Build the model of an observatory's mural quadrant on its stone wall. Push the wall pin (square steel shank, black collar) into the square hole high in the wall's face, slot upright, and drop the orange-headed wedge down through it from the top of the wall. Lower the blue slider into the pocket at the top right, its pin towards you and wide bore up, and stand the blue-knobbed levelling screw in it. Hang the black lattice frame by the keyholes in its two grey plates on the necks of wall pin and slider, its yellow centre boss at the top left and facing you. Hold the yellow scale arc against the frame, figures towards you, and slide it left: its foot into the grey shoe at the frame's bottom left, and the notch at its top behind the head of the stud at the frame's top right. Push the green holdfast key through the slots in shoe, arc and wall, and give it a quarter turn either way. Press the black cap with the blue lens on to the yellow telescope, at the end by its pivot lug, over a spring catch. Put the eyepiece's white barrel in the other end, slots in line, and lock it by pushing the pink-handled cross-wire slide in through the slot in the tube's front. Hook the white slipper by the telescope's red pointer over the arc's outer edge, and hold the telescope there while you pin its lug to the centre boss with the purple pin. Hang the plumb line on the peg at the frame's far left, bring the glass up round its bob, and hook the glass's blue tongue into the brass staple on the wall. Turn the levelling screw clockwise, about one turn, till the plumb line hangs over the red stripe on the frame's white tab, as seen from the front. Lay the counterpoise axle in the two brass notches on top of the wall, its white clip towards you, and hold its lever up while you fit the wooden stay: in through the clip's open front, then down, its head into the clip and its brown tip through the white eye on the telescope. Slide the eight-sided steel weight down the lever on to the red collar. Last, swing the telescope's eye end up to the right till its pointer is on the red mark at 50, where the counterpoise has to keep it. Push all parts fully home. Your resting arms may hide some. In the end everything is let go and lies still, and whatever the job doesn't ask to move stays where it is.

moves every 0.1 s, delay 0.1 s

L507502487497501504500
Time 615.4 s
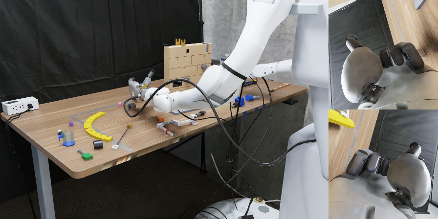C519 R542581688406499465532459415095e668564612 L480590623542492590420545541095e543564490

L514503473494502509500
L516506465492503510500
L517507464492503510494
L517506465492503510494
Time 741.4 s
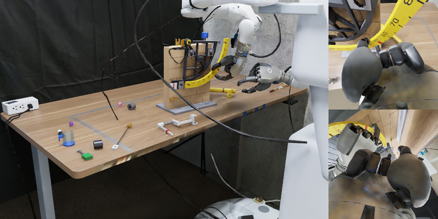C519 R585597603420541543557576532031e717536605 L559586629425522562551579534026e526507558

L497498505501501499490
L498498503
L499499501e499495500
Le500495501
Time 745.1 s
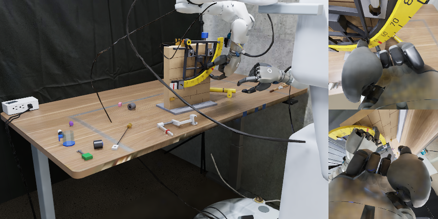C519 R585597603420541543557576532031e717536604 L552585628425522563552578535025e521503553

L497500498
L496500497
L497500497
L497500497
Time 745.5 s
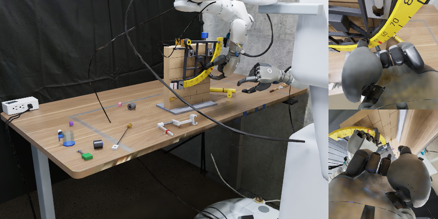C519 R585597603420541543557576532031e717536604 L551585627425522563552578535025e520501553

L497500498
L497501498
L498501499
L498501499
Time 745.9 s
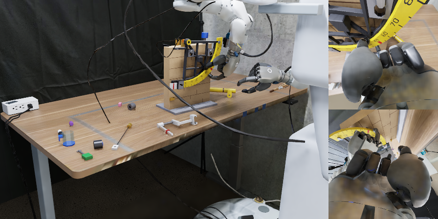C519 R585597603420541543557576532031e717536604 L551585627426522563553578534025e520501552

L497501499
L497501499
L498501499
L498501499
L498501499
L498501499
L498500499
L498500499
L498501499
L498501499
L498501499500500500525
L498500499500500500525
L498501499500500500519
L502500501
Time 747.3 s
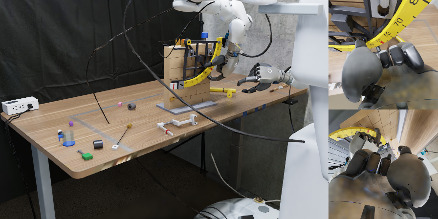C519 R585597603420541543557576532031e717536604 L550585626426522563552578534044e519501552

L502499501
L502499501
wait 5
L510494492
L519487485
L518488479504498498500
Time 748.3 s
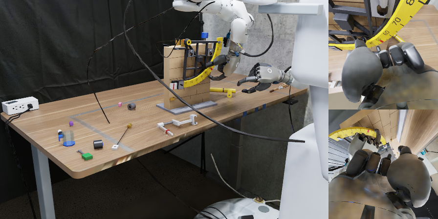C519 R585597603420541543557576532031e717536604 L555582622425522563553577536044e518502550

L510491476508495497500
L496503473511491495500
L487512473512490493500
L482517472512489492500e478523456
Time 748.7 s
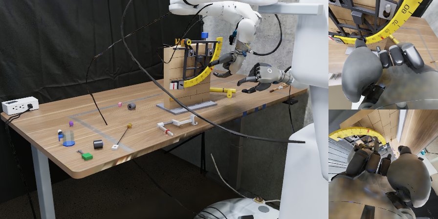C519 R585597603420541543557576532031e717536604 L554581616420517558553567553044e514506542

L482518472513489492500e482523454
L481517472513489493500
L481519471512488492500
L482519472512488492500
